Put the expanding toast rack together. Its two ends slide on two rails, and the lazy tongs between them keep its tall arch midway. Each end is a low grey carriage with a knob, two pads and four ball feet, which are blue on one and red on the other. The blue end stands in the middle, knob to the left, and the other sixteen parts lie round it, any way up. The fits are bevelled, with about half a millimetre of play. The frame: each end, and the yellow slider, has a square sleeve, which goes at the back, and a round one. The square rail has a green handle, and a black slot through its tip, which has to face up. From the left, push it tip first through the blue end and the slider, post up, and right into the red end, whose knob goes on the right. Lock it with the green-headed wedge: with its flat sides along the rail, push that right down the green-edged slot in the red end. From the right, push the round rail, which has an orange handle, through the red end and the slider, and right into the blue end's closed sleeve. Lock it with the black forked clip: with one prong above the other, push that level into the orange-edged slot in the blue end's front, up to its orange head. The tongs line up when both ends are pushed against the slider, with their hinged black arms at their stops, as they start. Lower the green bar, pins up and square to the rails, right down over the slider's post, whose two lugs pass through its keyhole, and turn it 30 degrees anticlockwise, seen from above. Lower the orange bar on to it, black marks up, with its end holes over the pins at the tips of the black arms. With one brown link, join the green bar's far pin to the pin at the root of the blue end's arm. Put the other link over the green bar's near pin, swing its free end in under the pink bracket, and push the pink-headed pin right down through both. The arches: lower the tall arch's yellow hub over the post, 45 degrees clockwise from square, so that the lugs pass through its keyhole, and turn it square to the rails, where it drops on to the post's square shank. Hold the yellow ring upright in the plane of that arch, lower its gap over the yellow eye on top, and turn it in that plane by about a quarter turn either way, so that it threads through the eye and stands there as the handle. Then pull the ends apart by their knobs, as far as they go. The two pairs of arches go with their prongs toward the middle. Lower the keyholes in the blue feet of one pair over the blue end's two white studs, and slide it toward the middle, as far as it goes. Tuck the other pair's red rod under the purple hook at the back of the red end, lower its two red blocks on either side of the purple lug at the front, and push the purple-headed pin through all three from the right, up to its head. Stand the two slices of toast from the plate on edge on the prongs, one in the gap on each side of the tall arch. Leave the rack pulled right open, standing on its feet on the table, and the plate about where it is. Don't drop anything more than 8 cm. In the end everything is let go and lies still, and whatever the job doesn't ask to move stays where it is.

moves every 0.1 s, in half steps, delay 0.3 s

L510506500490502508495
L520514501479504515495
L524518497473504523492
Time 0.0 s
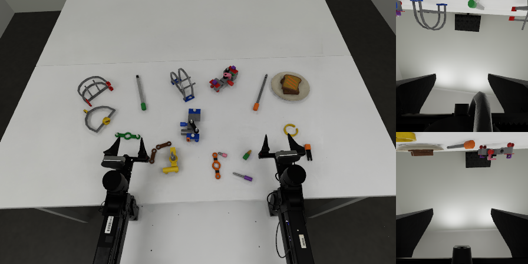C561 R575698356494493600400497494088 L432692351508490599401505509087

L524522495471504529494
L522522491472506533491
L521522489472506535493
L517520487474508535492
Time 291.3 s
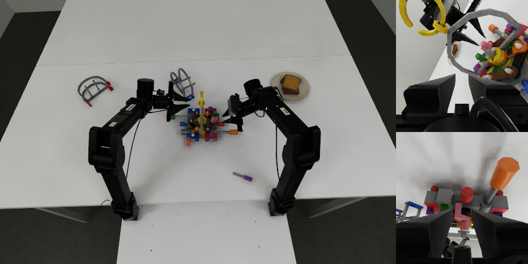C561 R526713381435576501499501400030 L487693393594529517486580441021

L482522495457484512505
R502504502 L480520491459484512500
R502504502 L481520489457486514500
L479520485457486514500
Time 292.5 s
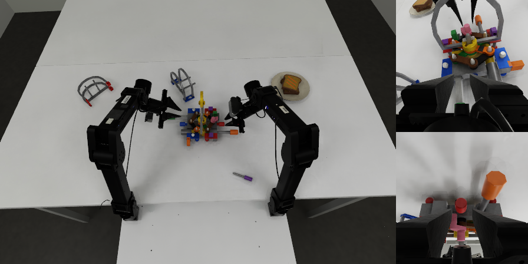C561 R527714381437577500499499400030 L477706386581558507495519402026

L492520490488496505500
L492522490486496507500
L492522490486496505500
L492520490488496505500
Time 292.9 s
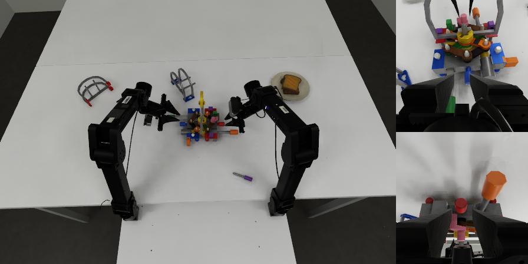C561 R527714381437577500499499400030 L475710384579562503497509401026

L492520490488496505500
L492520490488496505500
L494516492490498504500
L496510494494498504500
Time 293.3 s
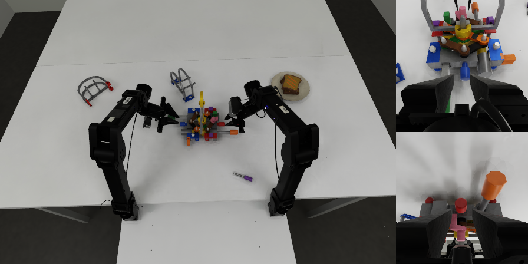C561 R527714381437577500499499400030 L474712383577563501498504400026

L498506496
L498504496
hold
hold
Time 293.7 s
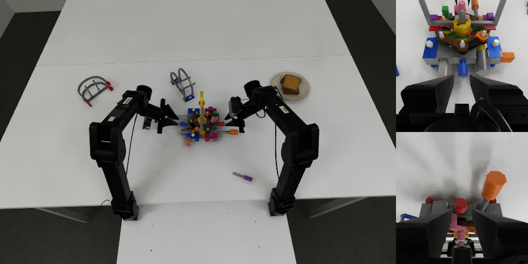C561 R527714381437577500499499400030 L474714382577564500499502400026

hold
hold
hold
R490510500 L512508499
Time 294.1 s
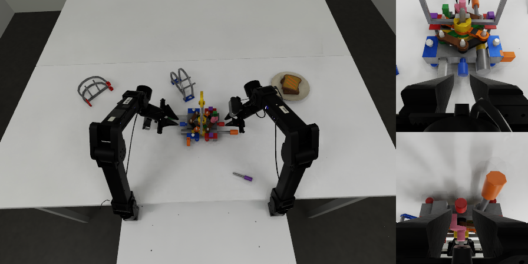C561 R527714381437577500499499400030 L473714382576565500499501400026

R482520501 L522518499
R480522503 L524518501
R482518501 L520516505
R484516501 L516518505
R486516501 L516518505
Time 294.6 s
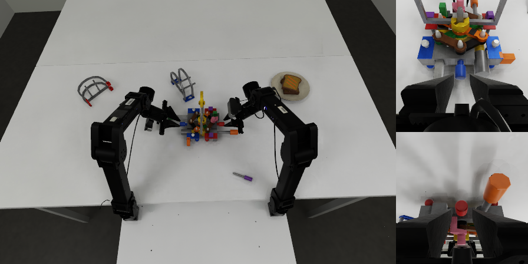C561 R525717381437577500500499400030 L477716381576565500499501400026

R492510502 L508512504
R496504502 L504506504
R498502502500502502495 L500504502500500500495
R498502500500502502495 L500504502500500500495
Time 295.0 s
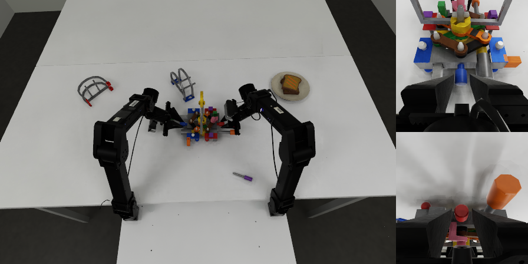C561 R523719382437577500500500400030 L479718381576565500499501400026

R498500500500502502492 L500504502500500500492
R498498500500502502492 L500504502500500500492
R498498500500500500492 L500504500498500500492
R500496500500500500492 L500502500498500500495
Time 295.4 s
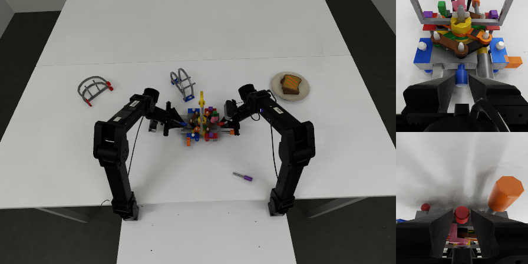C561 R523720382437577500499500400022 L479718382576565500499501400020

R500498500500500500495 L500502500498500500495
R500498500500500500495 L500502500500500500506
R508498500500500500506 L490502500
R516498499 L482502501
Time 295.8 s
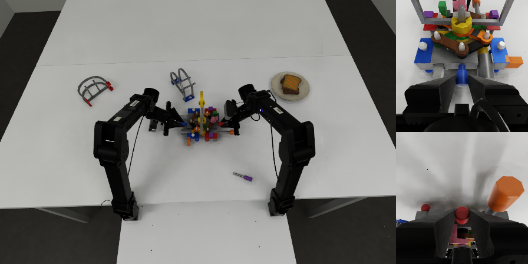C561 R523720382437577500499499400020 L479718382576565500499500400020

R522498497 L476502499
R526498497 L470502501
R528498499 L466502500
R526498501 L466502502
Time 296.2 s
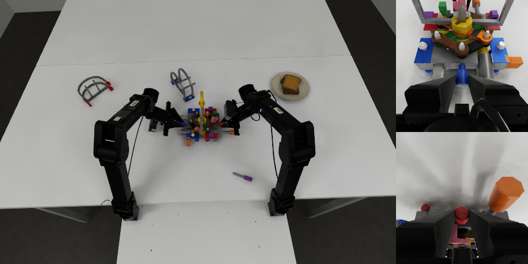C561 R524720381437577500499499400020 L479718382578563499499500400020

R524498501 L470502503
R526498501 L470502503
R530500503 L466502502500498506500
R532500504 L462502504500498506500
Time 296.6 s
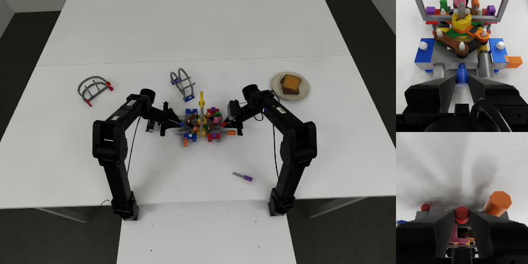C561 R526720381436577499500499400020 L476718381578562498498500400020

R526500503 L470502505502498506500
R520500503 L476502505502496506500
R518500505 L478502505502496508500
R516500505 L480502505502496508500
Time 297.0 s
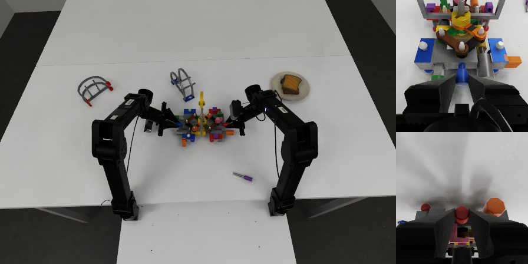C561 R529720381435576499500498400020 L474718381579562497497499400020

R514500505 L480502505502496508500
R514500505 L480502505502496508500
R512500503 L482504505502496506500
R508500502 L488502503
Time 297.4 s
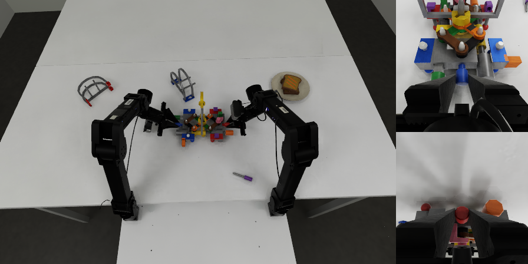C561 R529720381435576499500498400020 L474718381579562498497499400020

L496502502
L496502502
L496502502
L496502502
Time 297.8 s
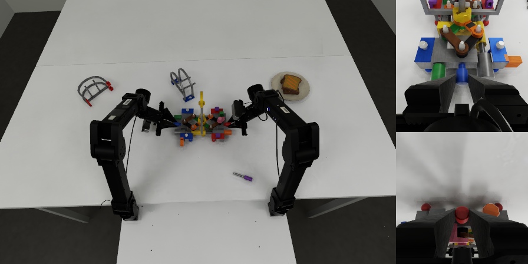C561 R531720381436577500499499400020 L472718382577563499499500400020

L496504502
L496502502
L496502502
L496502502
L496502502
L496504502
R500500500500500500514 L498502502500500502514
R500500500500500500510 L500500500500500500510
R502488496500498504505 L502480498500502492505
R508478494 L502466492501506488500
R514470493 L494460494501506488500
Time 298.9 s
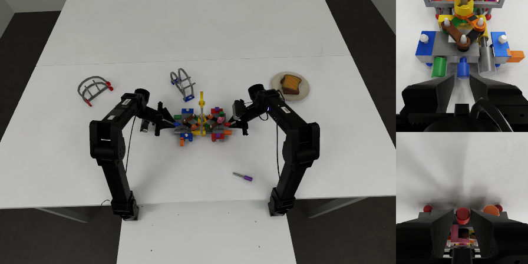C561 R533719382438578502497500400030 L468720383573568501502500400030

R516470493 L492460494499504488500
R504482490 L504470492499504486500
R494494492 L518480491499506486500
R490500494 L526484493501506486500
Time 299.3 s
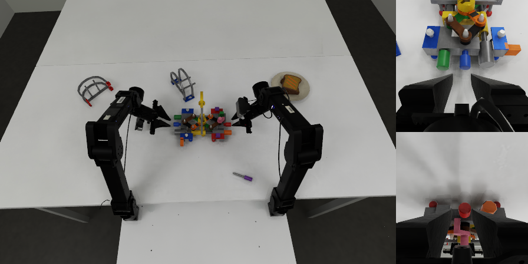C561 R537714382438578502498501400030 L462716383573568501502500400030

R490500494 L526484495501504488500
R490500494 L526486497501504488500
R490500494 L526486497501504488500
R490500496 L518488497500502490500
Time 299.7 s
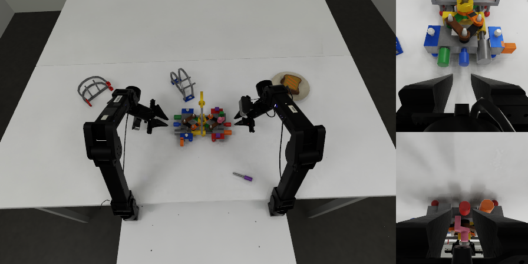C561 R538714382437578502498500400030 L462715382574568501501500400030

R494502496 L510494498500500494500
L506496500
L504496500
hold
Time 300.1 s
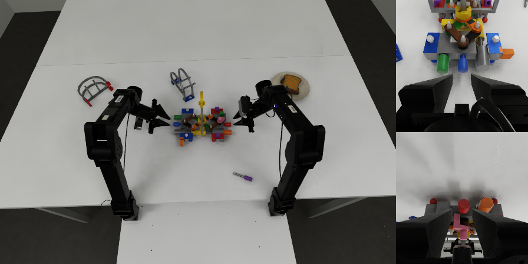C561 R537714382436577501499500400030 L464714382576564500500500400030

hold
hold
hold
hold
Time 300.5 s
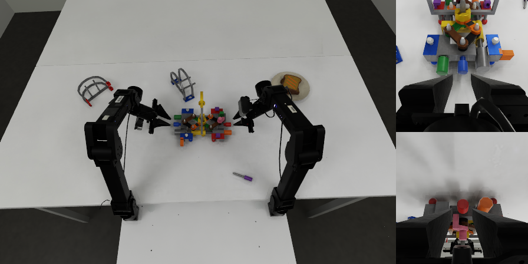C561 R537714381436577501499499400030 L465714382577564500499501400030

L499494520512502501500
L500488540524502503500
L499480556536502506500
L499480562540500508500
L499472568542500510495
L499466570544500510495
L499460568544498508495
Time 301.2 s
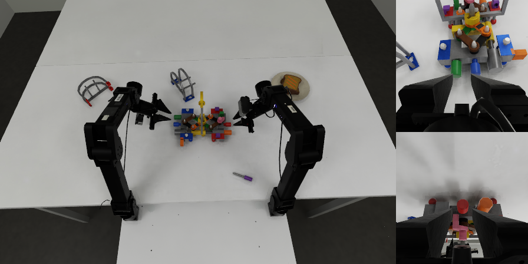C561 R537714381436577500499499400030 L465709392575564513499522402029

L499460564542498508500
L499452564544498508500
L499450564544496508500
L499454564544496506500
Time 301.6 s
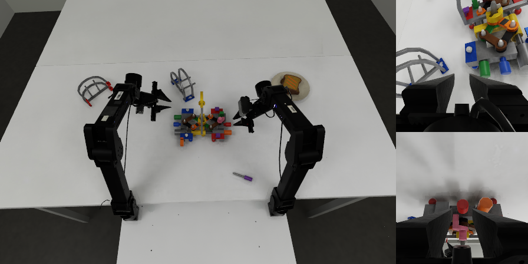C561 R537714381436577500499499400030 L466702404573562530498546411024

L499458566546496506500
L499474568546496506500
L499486568548494506500
L501508566546494506500
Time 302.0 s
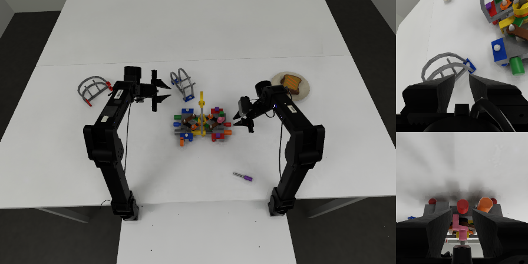C561 R537714381436577500499499400030 L466694413571555545498565424024

L501516560542494504500
L500510544532496504500
L498506536534496504500
L498506534536496504500
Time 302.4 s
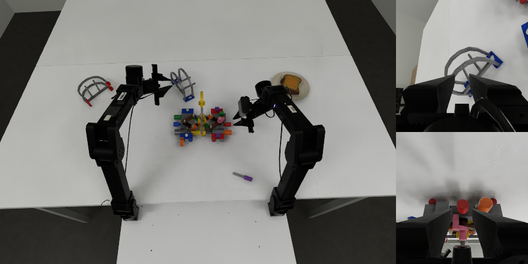C561 R537714381436577500499499400030 L467695424568543559498582443024

L498510532532496504500
L497506526534494502500
L497502522538494502500
L499500520534494502500
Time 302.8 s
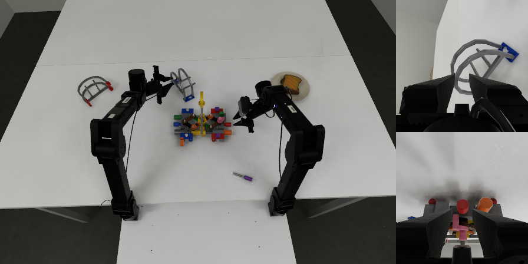C561 R537714381436577500499499400030 L467697428567532567499590457024

L497496514538494502500
L496496508544492500500
L494494500544492500500
L494488494542492500500
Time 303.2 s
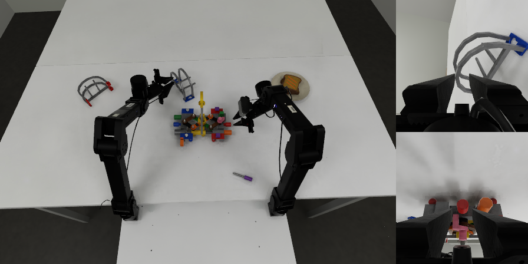C561 R537714381436577500499499400030 L467699431565519574500597476024

L496484498530494499500
L496490502518496501500
L496496502508498502500
L496500502
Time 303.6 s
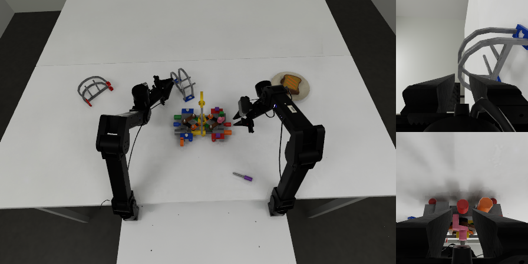C561 R537714381436577500499499400030 L467698430563502578502600497024

L496502502
L496502502
L496502502
L498500502
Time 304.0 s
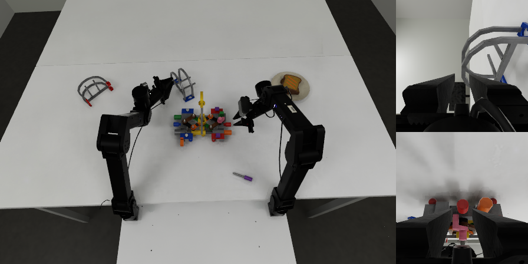C561 R537714381436577500499499400030 L467698430563500578501600499024

L498500502
hold
hold
hold
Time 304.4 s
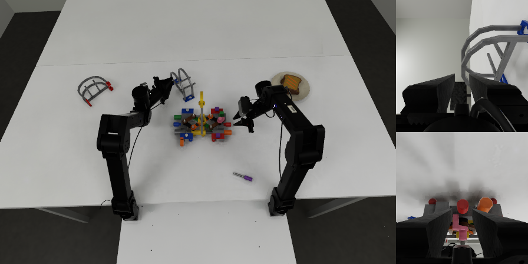C561 R537714381436577500499499400030 L467698430562500578501600500024

hold
L510500510
L517500521
L521500521
L521502519
L517502517
L515502515
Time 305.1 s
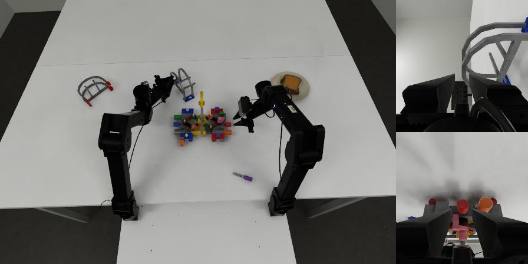C561 R537714381436577500499499400030 L468698433562499579501600501024

L510502506
L506502502
L502504500498500500476
L504502500500500500476
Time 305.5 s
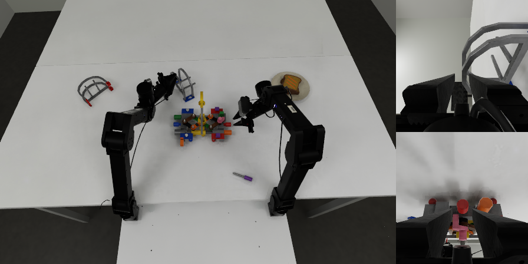C561 R537714381436577500499499400030 L471697436562499579501600501024

L504502500500500500490
L504498500500500498493
L502498500500500498493
L502498498500500500493
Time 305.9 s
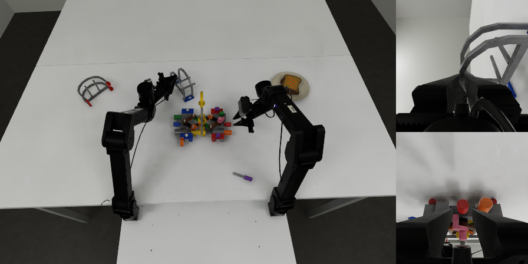C561 R537714381436577500499499400030 L471698436562500579500600500008

L502478498
L502458500
L502442498
L500430498
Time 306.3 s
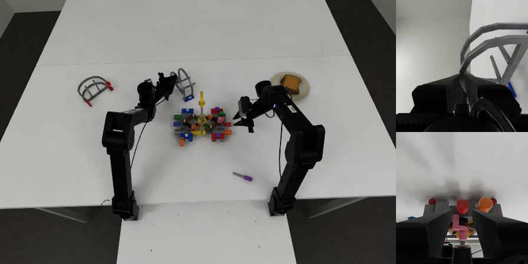C561 R537714381436577500499499400030 L471698436561501579500600499008

L498448500506500498493
L498470500
L498486498
L498484498
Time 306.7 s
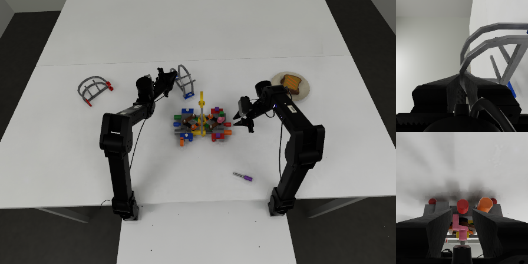C561 R537714381436577500499499400030 L471690436561501579500600499008

L498484498
L498482500
L498484500
L498486500
L498490500
